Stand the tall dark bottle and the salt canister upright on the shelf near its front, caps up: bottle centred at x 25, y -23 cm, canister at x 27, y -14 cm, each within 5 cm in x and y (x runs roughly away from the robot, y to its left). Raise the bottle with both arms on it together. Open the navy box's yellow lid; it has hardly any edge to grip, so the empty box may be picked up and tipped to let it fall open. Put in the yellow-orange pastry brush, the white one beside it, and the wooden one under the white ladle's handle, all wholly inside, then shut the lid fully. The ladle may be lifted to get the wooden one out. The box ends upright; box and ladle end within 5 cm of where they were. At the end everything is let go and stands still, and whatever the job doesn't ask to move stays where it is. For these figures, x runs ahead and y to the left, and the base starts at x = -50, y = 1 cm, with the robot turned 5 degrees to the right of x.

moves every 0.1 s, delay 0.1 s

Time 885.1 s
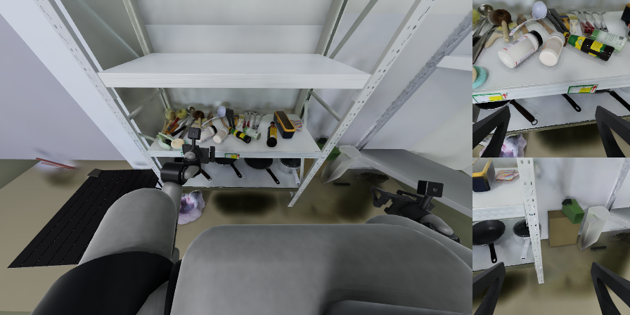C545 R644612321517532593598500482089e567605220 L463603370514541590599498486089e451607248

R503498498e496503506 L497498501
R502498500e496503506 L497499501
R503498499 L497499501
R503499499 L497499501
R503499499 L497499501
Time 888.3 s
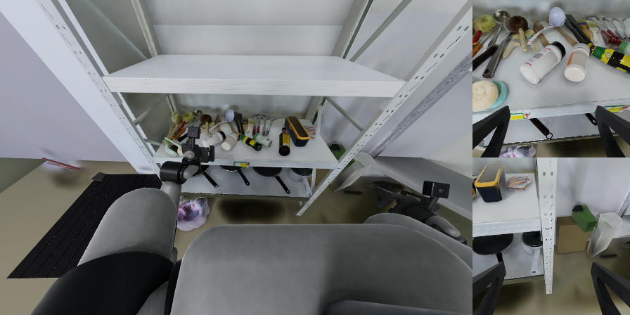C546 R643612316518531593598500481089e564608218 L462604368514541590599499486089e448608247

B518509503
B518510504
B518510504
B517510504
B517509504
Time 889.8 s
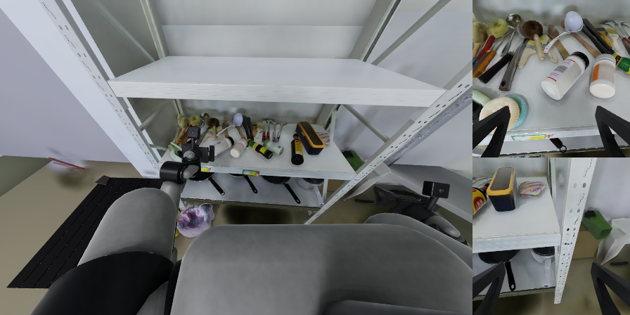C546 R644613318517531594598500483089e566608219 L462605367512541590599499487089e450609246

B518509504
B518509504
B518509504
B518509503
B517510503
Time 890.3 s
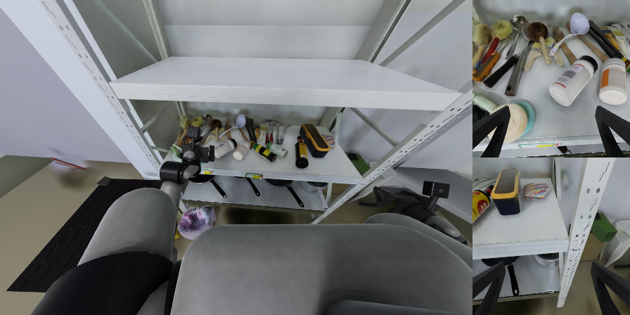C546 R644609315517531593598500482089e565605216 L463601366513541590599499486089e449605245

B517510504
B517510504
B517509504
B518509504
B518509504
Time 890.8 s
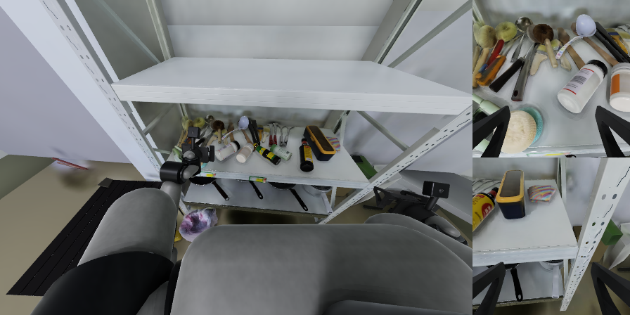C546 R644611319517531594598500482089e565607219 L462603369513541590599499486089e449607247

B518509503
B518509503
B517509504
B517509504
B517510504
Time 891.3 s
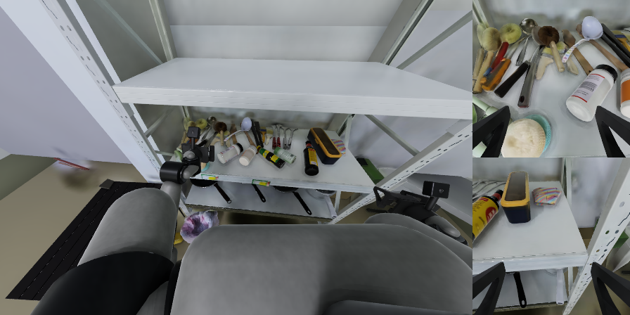C546 R644612321516531594599500484089e567607221 L462603368511541591599499488089e450608247

B517510504
B518510504
B518509504
B518509504
B518509503
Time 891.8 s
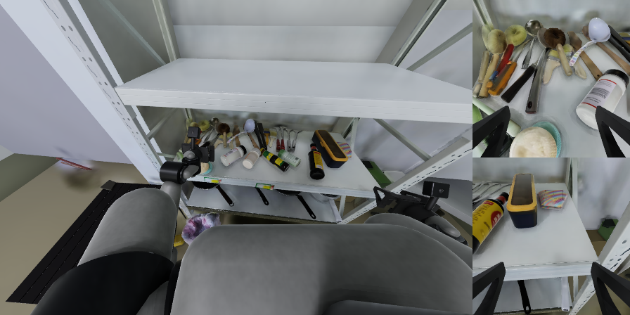C546 R645611317517531593598500482089e566606218 L463602367513541590599499486089e449607246

B517509503
B517509504
B517509504
B518509504
B518510504
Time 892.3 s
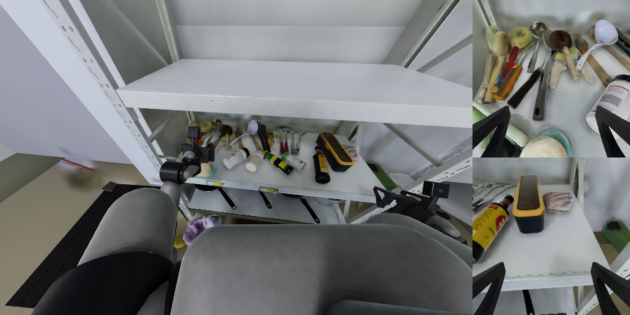C545 R648608318517531594598500482089e570603219 L466599368513541590599499487089e453604247

B518510504
B518510504
B518509503
B517509503
B517509503
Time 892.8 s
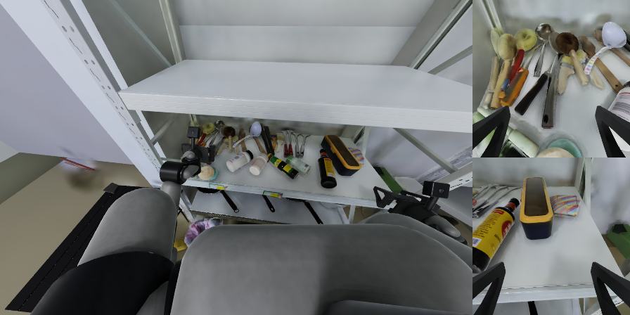C545 R645610318517531593598500482089e566605219 L463601368513541590599499486089e450606247

B517509504
B517509504
B518509504
B518509504
B518509504
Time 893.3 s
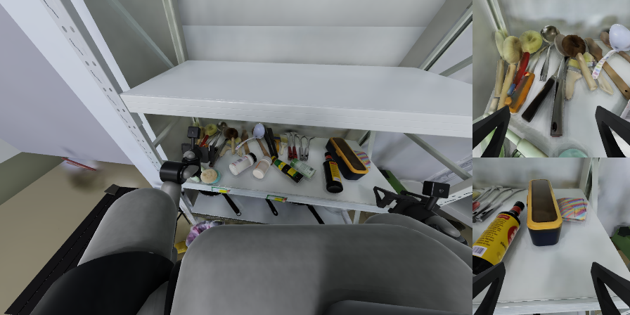C545 R645609317518531593598500481089e565604219 L464600369514541590599499485089e449605248

B518510504
B517510503
B517510503
B513507502
B509504502
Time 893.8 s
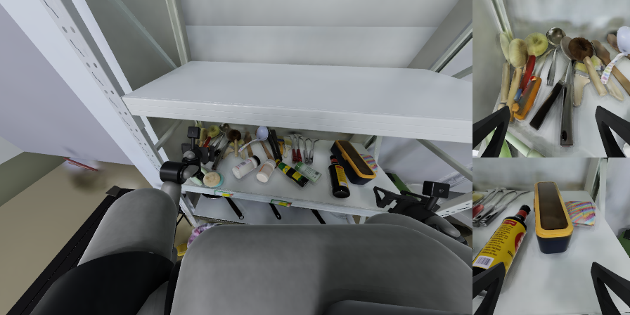C545 R643610319516531594599500483089e566605218 L461601367512541591599499487089e449606245

B505502501
hold
hold
hold
R504510505503499500500
R508519510505498499500
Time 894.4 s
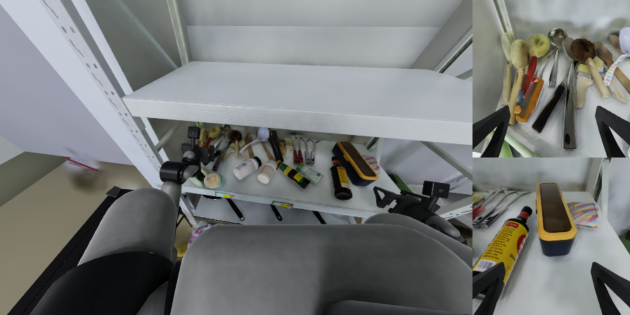C545 R646611319517529594598499482089e567607220 L462603368512541590599499487089e450607247

R511530513505497500500
R511526514506496499500
R510521514505497499500e507504519
R505511510503498499500e502503514
R504507509503498499500
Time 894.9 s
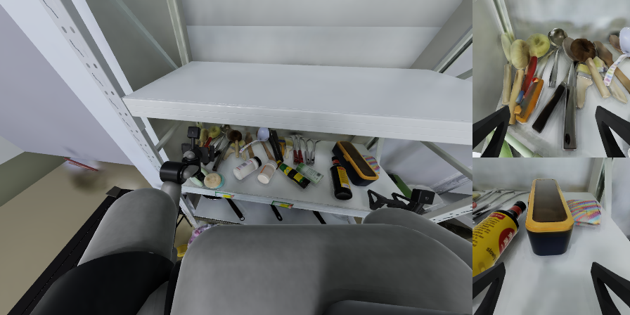C545 R650623324514522597599500486089e569608225 L462603368512541590599499487089e450607247

R504511508503498499500
R504515507502498500500
R503509507502498499500
R503505507
R501506506501498500500
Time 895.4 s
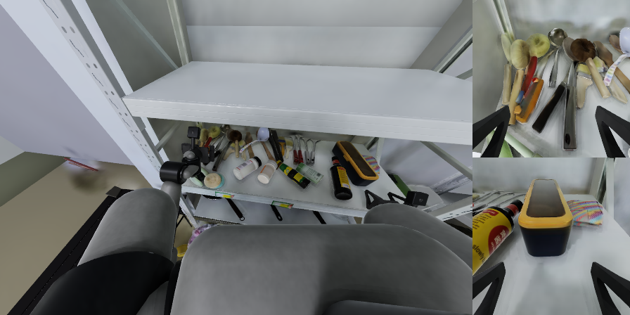C545 R652628327512517598599500488089e571608230 L462603368512541590599499487089e450607247

R501506505502498500500
R502505505
R502505506502499499500
R501502505
R500501503
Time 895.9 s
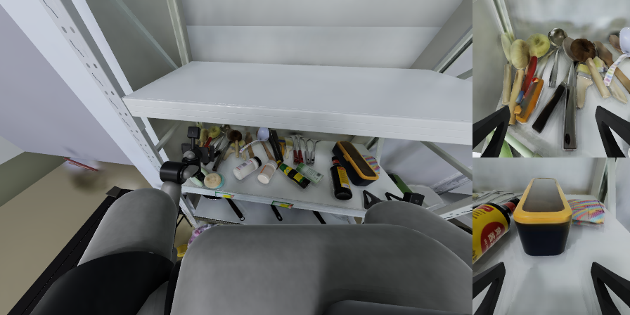C545 R654631328511515598599500489089e572608232 L462603368512541590599499487089e450607247

R499499502
R499499502
R499499502
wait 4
R499501506499499500500
R499502513
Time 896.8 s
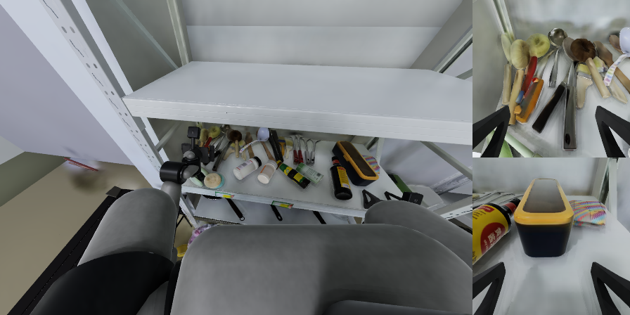C545 R653631329510515598600499490089e573608234 L462603368512541590599499487089e450607247

R500501522500499501500
R501500527500499500500
R503500530
R505499531
R506499531
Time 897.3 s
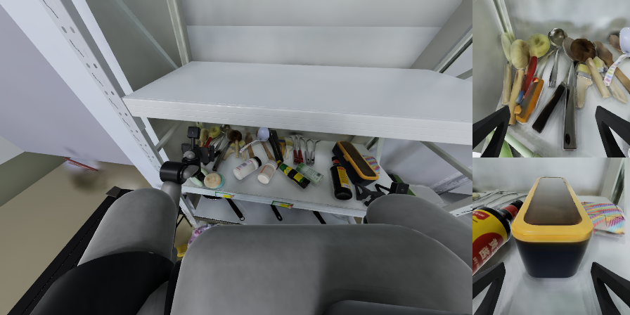C545 R652633342506516599600500494089e577608241 L462603368512541590599499487089e450607247

R506498531
R505499519
R503499506
R503501498
R503504497
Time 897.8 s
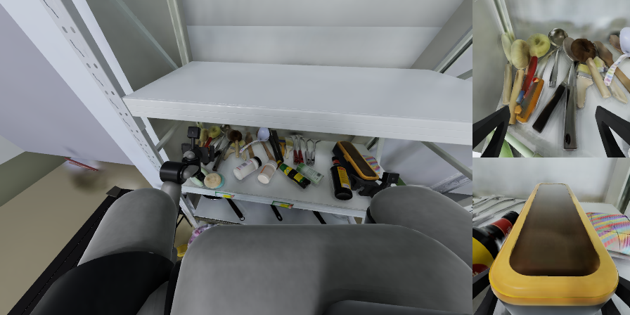C545 R653632351506514599600500494089e580606248 L462603368512541590599499487089e450607247

R503503497499502500460
R502503498499501501460
R502501498500501500460
R502501498500501500460
R501501499500501500460
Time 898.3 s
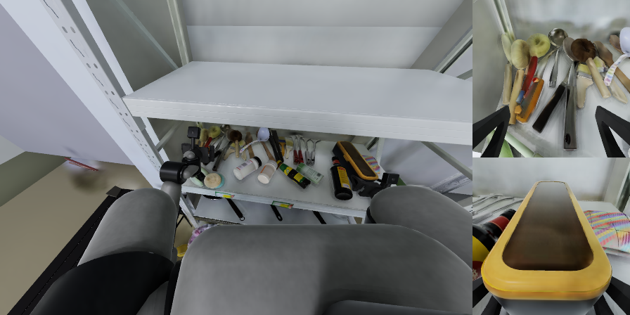C545 R653633351506515599600500494078e580606248 L462603368512541590599499487089e450607247

R501489499
R501478499
R499467500501500506490
R502457499503500511490
R501460501505500514490
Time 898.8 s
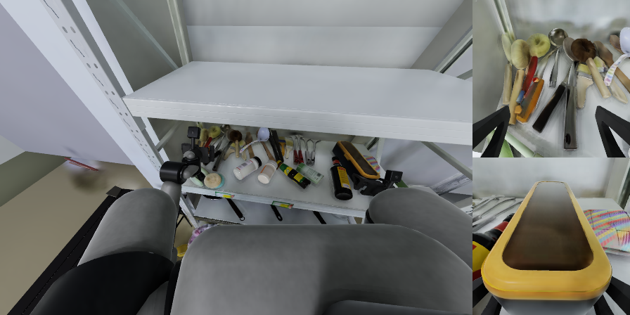C545 R653627349507519598599510491078e580606246 L462603368512541590599499487089e450607247

R498469504505499516490
R497476504505499518490
R498472505506499518490
R498470505506499518490
R498470506506499518490
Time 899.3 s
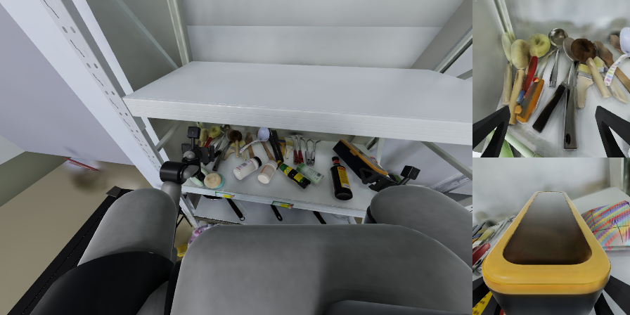C545 R653620349501519598590542491078e580606249 L462603368512541590599499487089e450607247

R498474505506499517490
R498479505506500518490
R500484504505501519490
R500486503505501519490
R500486503506500518490
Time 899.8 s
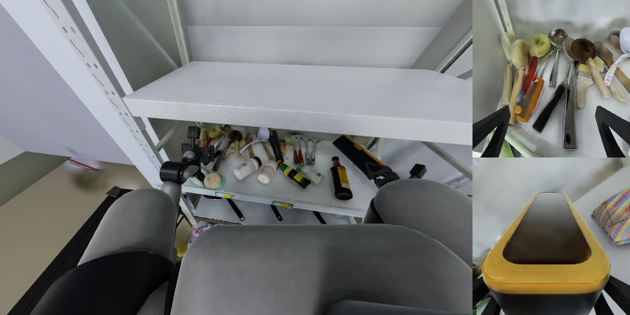C545 R651615350496515599571570492078e582604256 L462603368512541590599499487089e450607247

R500485504506500518490
R499484505505501519490
R500483504506501519490
R499483505506500519490
R500485504506500519490
